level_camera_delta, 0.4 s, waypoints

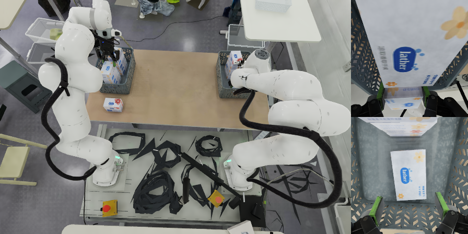R 402 1002 676, -1 99 15, 99 0 12, 82. L -410 908 772, -7 87 -48, 99 -1 -16, 55. Camera 1069, 0 91 42, 100 0 0

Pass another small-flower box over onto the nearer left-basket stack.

R502501499500500500500 L500500499500500500467
